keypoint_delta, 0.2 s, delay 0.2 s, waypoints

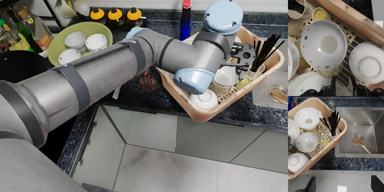R 364 333 245, 9 87 49, 98 0 -18, 88. L 167 566 424, 12 96 27, -34 29 -90, 25. Camera 761, -10 85 52, 99 12 0

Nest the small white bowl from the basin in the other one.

L340478570494500487506508473
